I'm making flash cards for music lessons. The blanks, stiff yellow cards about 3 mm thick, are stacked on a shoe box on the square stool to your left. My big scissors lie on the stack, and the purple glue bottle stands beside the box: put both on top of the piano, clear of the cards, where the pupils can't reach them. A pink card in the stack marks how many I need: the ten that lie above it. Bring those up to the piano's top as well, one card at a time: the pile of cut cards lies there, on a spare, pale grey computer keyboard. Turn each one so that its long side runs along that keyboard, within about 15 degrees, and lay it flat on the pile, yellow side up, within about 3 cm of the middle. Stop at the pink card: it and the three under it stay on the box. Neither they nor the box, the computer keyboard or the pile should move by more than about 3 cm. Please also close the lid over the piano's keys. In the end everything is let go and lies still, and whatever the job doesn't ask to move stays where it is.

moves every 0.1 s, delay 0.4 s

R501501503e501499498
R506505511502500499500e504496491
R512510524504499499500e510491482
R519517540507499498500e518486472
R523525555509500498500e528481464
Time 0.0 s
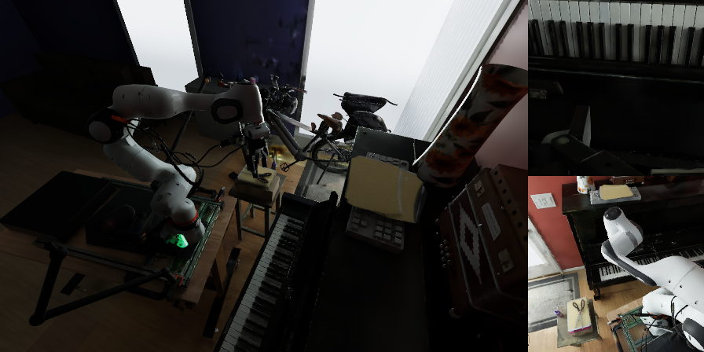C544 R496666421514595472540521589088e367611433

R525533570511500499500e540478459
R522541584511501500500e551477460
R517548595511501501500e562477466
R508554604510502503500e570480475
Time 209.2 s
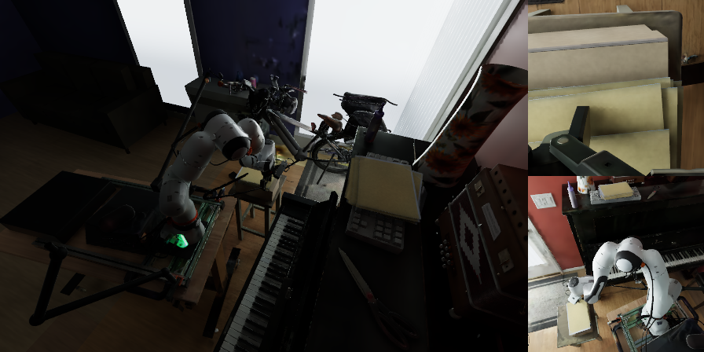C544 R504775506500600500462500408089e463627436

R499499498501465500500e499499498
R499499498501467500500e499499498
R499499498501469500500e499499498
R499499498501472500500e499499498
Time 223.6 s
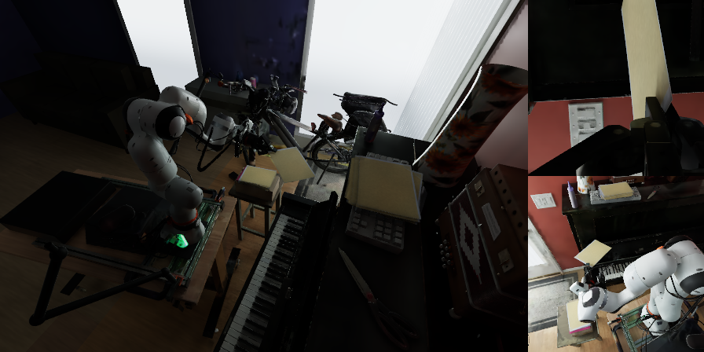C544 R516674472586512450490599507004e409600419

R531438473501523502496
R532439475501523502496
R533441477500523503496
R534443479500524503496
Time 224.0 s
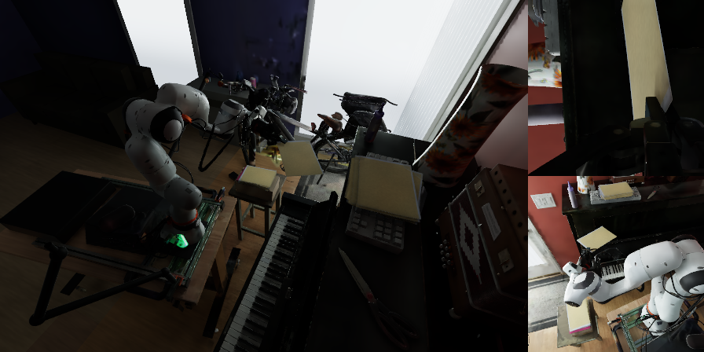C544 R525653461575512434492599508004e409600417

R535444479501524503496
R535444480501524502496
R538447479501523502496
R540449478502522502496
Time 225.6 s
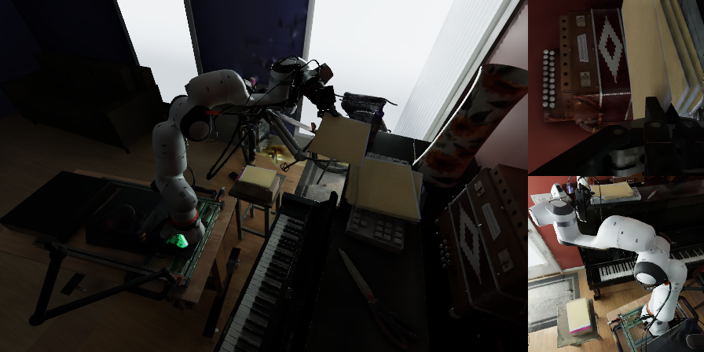C544 R561600422531514406496599513004e434607434

R533507483503499501496
R535507483503498501496
R539508479503498501496
R534507484503498501496
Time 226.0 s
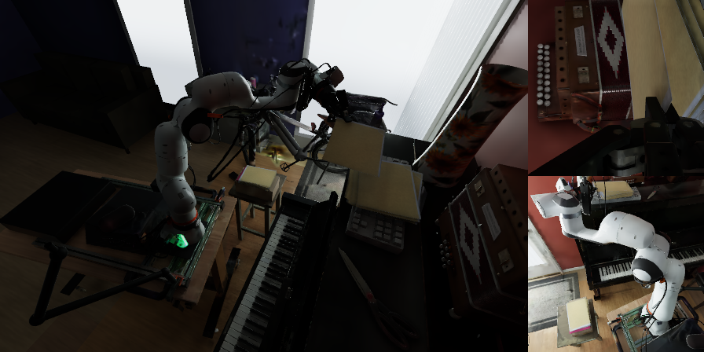C544 R569600413532515407495599514004e437608432

R535507483503498501496
R537507482503498501496
R540506479503498501496
R535506484
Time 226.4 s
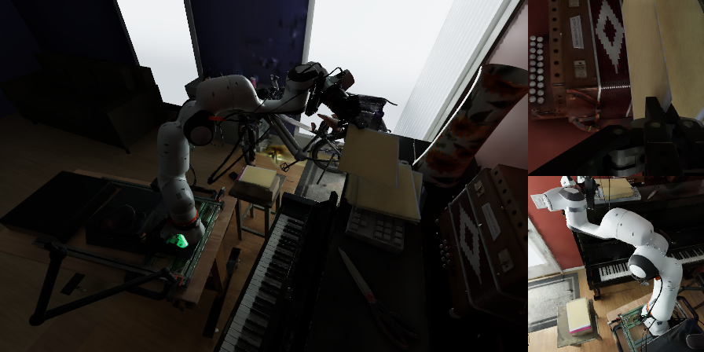C544 R577600404534517408494599516004e441609431

R526513494
R518520505
R514526511
R511529512500499499496
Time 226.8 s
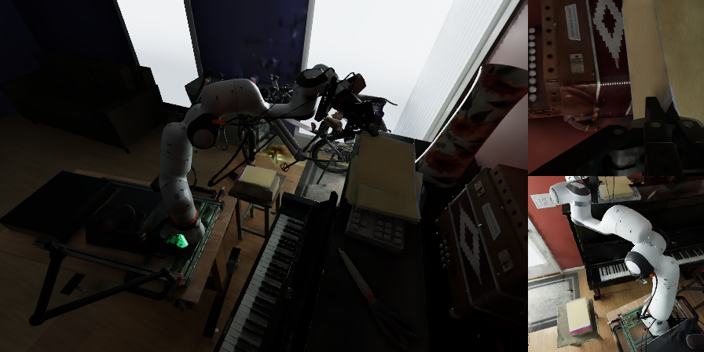C544 R584601395536519409493598517004e445611429

R509529511
R506528510
R506519508503498505514
R506511507505497512514
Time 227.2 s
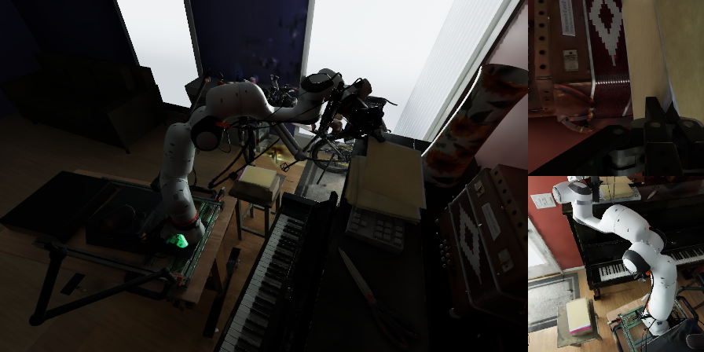C544 R588604392536519409491598517004e449613429

R507508506507495518526
R509506505509494521517
R512507506510493523518
R515510507510493523513
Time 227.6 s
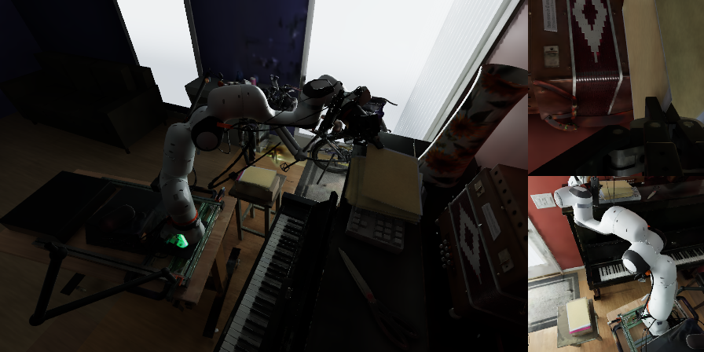C544 R589610392536521409488598518008e449613429

R515511510508493521509
R513512512507494519505
R506512520505497513500
R500511527504499508500
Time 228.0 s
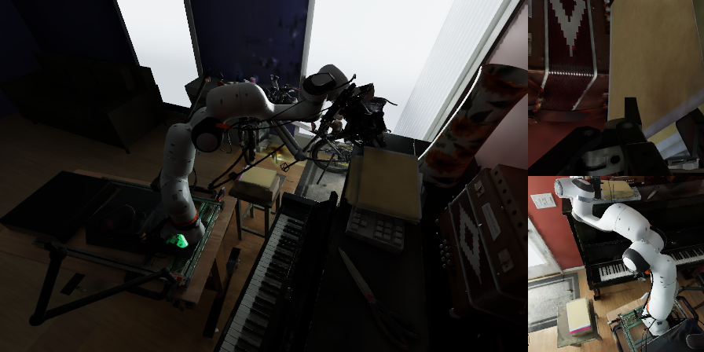C544 R589610391535535413467591524033e450614428

R494509535503500504510
R490507540502501503510
R479503542502500501523
R469500541502499498515
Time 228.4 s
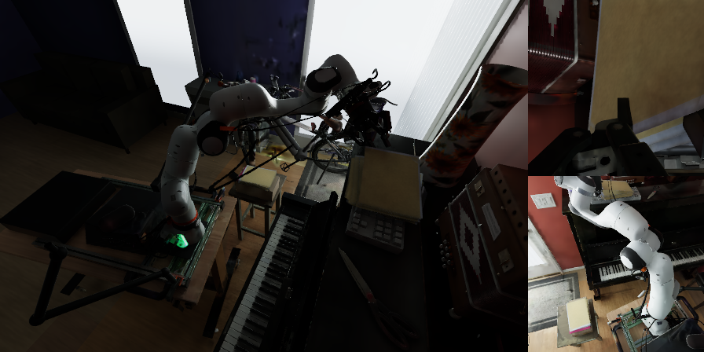C544 R590610391535545418451583525040e454616428

R460498538502498496514
R457502539501497494514
R457507542500496494509
R461512544499495493507
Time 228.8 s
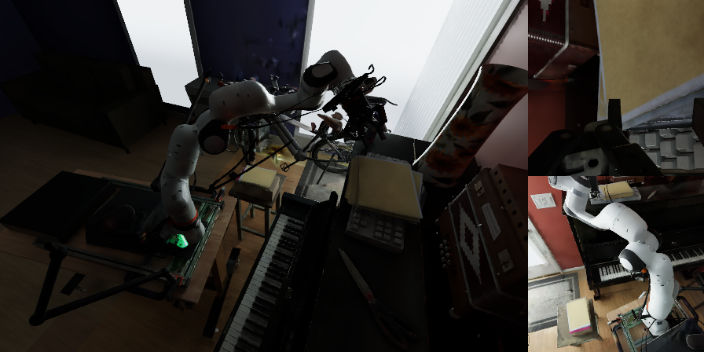C544 R588610400536547419449582525056e452616429

R468517547498494492504
R473520548498494492500
R477521548497493491500
R480520548497493491505
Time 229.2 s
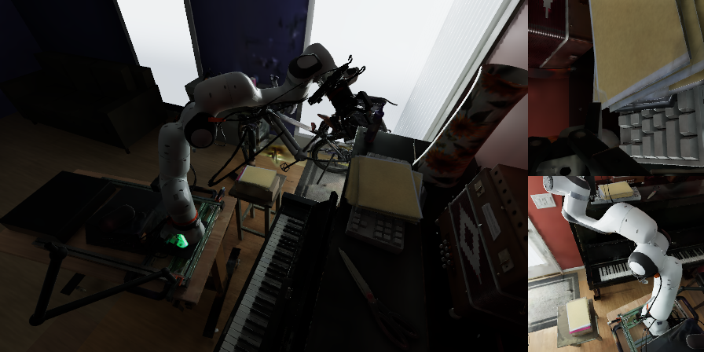C544 R578607411541545421452585524075e441609429

R481519548497493491505
R482518545497493491500
R486515533498495493500
R488513528499496493504
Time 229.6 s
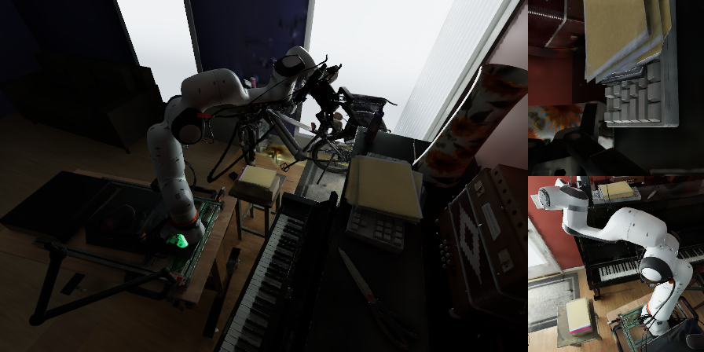C544 R571609425549540423457588518079e430604427

R491511524499497494500
R493510523500497494500
R494510522500497495500
R495509519500497495500
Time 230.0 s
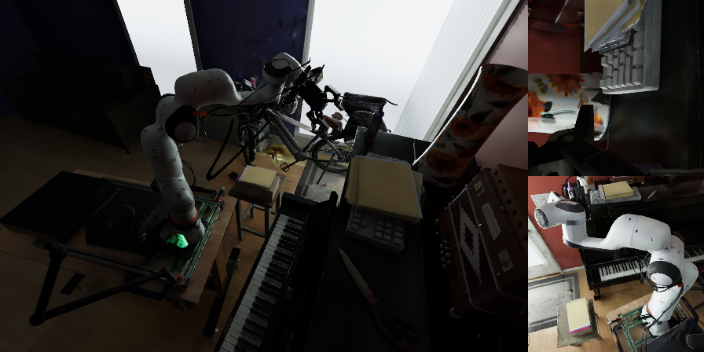C544 R566613437557534425462592512084e425602426

R496508516500498496500
R496508515500498496500
R497508514500499496500
R497507514500499496500
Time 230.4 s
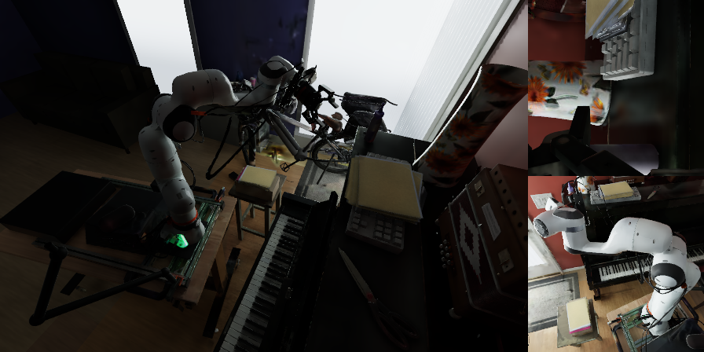C544 R563614442561531427465593510088e423602426

R497507514500499497500
R497507511
R498506508
R499505506
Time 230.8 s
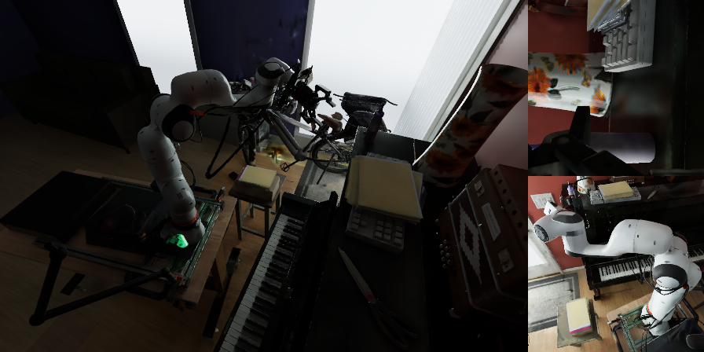C544 R562615445563528427467594508088e421602426

R499505505
R499505505
R500505505
R500504504
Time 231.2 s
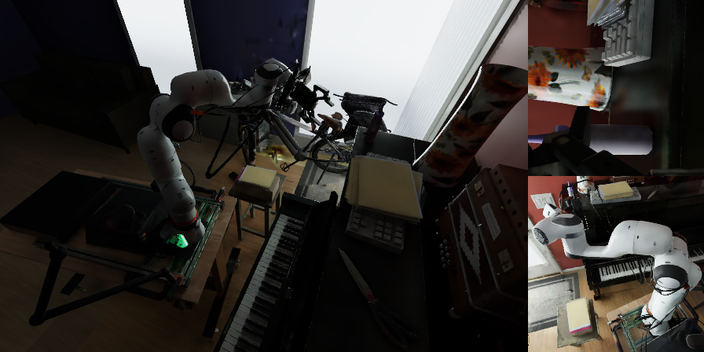C544 R562615447564528428467594507088e421602426

R500503502
hold
hold
hold
hold
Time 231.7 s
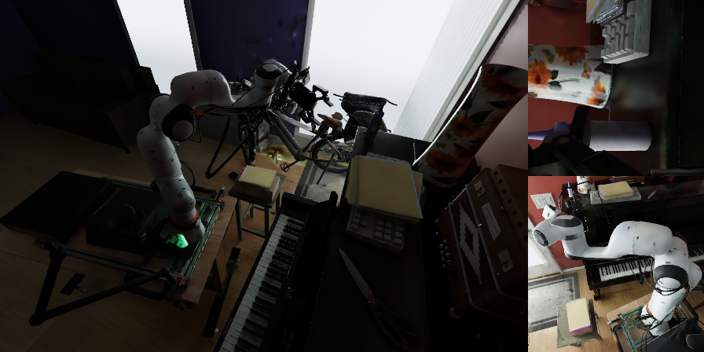C544 R561616449564527428469595508088e421602426

hold
hold
hold
R503513507500498503500e503501502
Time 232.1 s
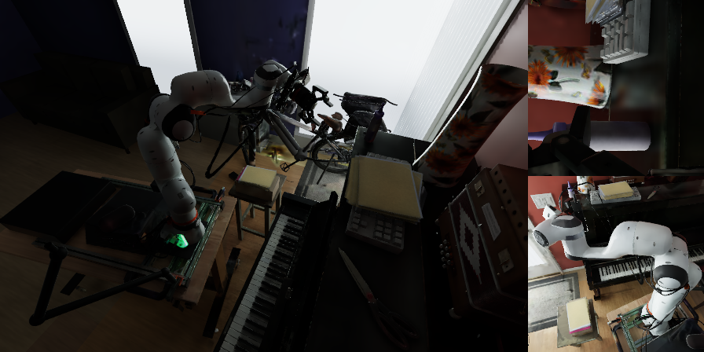C544 R561616448564527428469595508088e421602426

R507549523500493511500e508503506
R509602545500486524500e517505512
R505662566502478538500e526509517
R502632552502482532500e522508513
R486658557505479538500e528510513
R487606537506484528500e518507505
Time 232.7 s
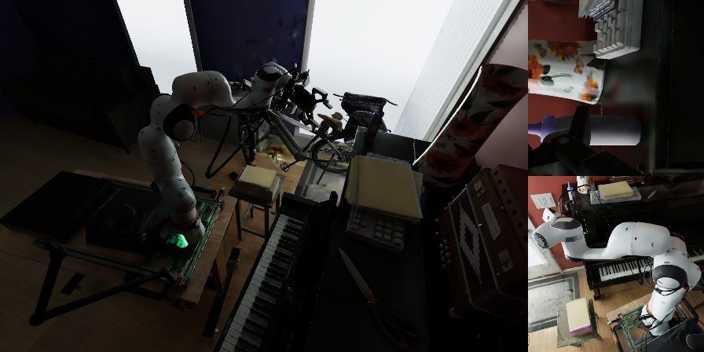C544 R562623452565530430465593507088e423602427

R465643548511480537500e525510505
R471600534509485528500e517506501
R445636546514482537500e526511502
R458596534512487527500e519508500
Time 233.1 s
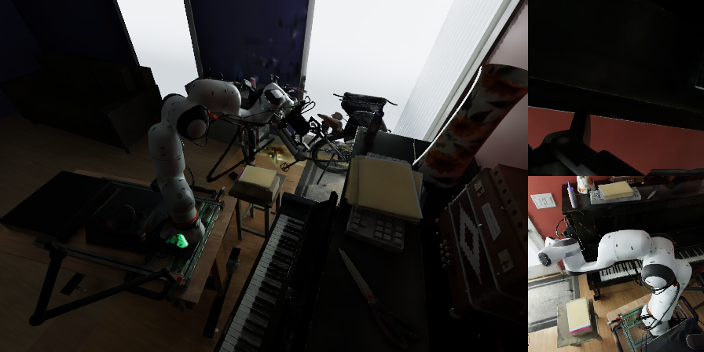C544 R561668469563552442435576498088e430605433

R432621544518485534500e528513499
R411628551523485538500e534517497
R428596540520488530500e526513495
R422587539522491529500e528515493
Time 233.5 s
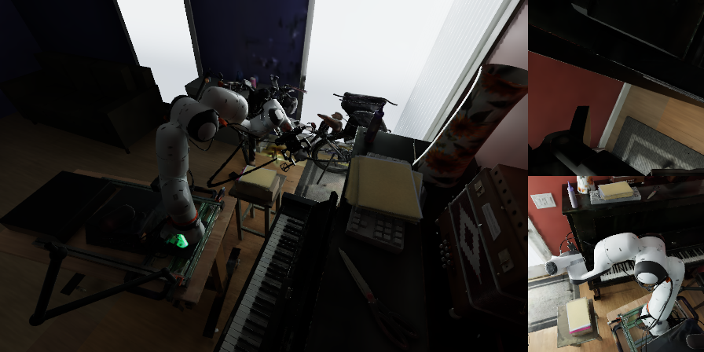C544 R550706481549575456415551492088e437608435

R424569539524493526500e527514490
R427556538524495524500e525513488
R446537529519497517500e519510489
R472517518513499509500e511505491
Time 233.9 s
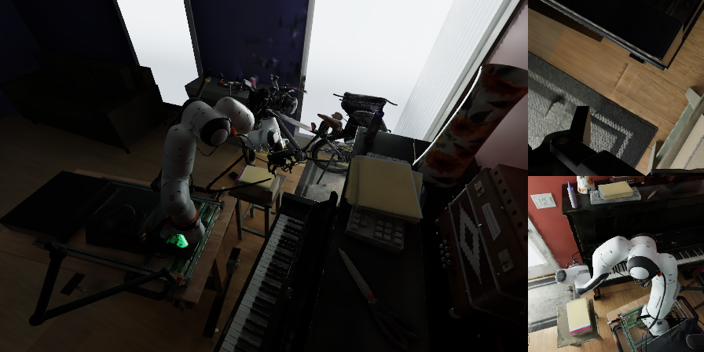C544 R526742494524594475403521486088e446613435

R491502511509500504500
R500495507507500502500
R502493506506500501500
R502493505505500500500
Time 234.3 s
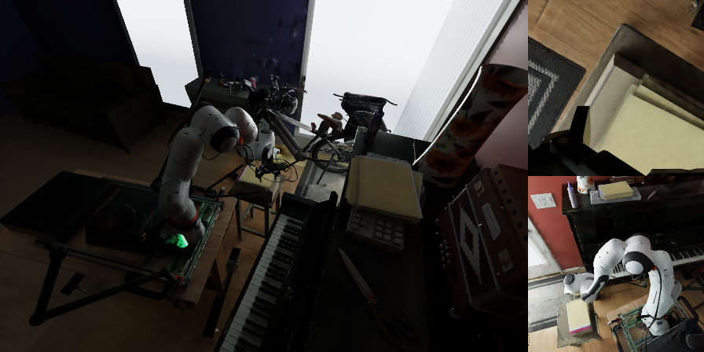C544 R505761503503600493401502484088e453617434

R502493505505500500500
R501494503504500500500
R501495501
R500497499
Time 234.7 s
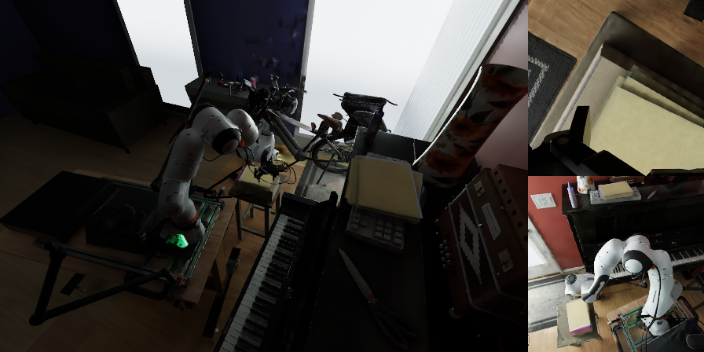C544 R503762504500600496401500484088e455618433

R499497499
R499497499
R499498499
hold
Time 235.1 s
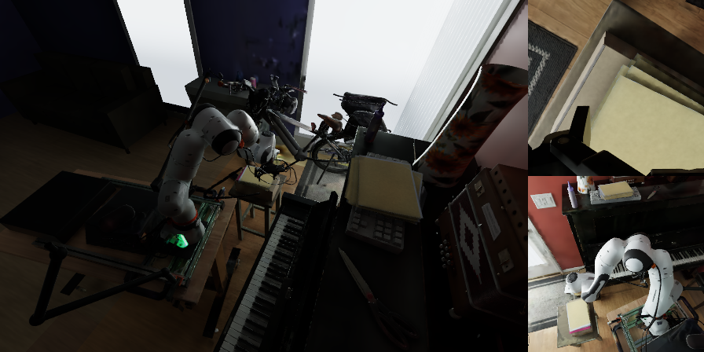C544 R504761505500600501401500484088e455618432

hold
hold
hold
hold
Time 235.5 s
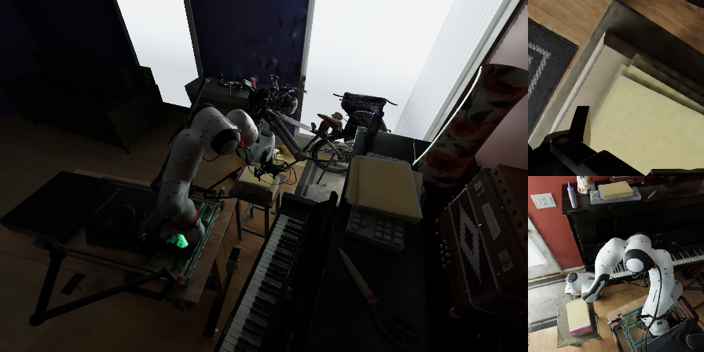C544 R503760505500600501401500484088e454618432

R503515503500498500500e511510505
R504544506500493500500e529529513
R504561507499491500500e538539517
R503555508499492501500e536537515
R505540509500496501500
R508522509
R510511508
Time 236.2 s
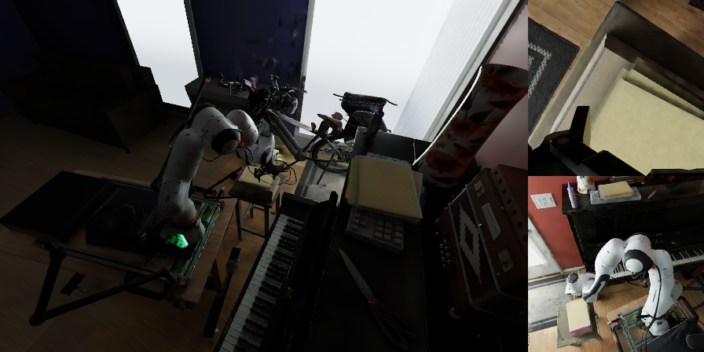C544 R503764505501600500402501480088e455619433

R509507507
R508507506
R505508504
R503507503
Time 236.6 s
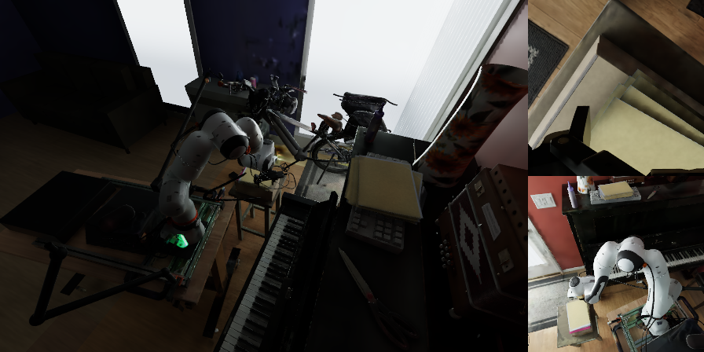C544 R502774505499600500403499476088e462625435

R501505501
R501502500
hold
R500498499
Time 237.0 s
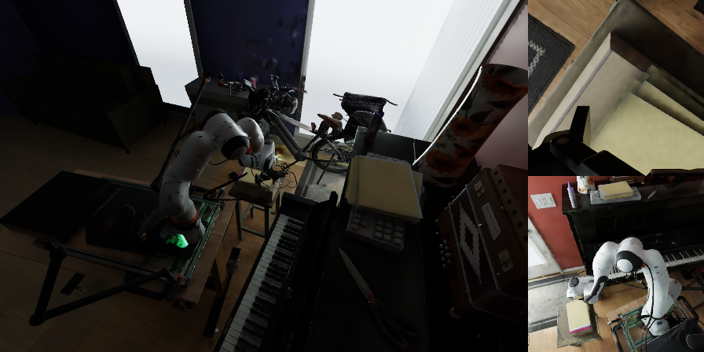C544 R504775506500600500403501475088e463626436

R500498499
R499498499
R499498499
R499498499
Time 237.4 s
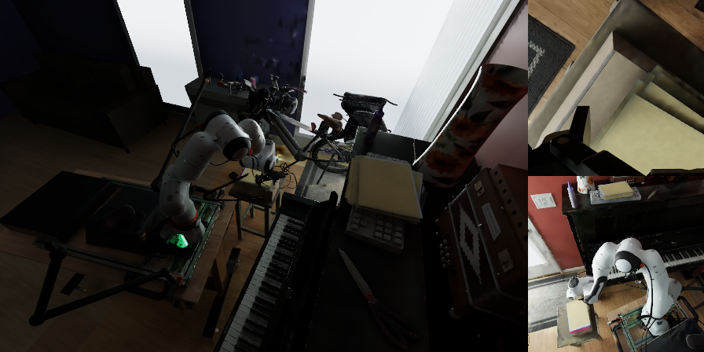C544 R505776507500600500403500475088e464628436

R499498499
R499498499
R499498499
R499498498e499498499
R499499498e499498499
R499499498e499498500
R499499498e499498500
R499499498
R499499498
R499499498
R498499498
R498500498
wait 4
Re500500500
R501500500500497500500e500500500
R501500500500494500500e500500500
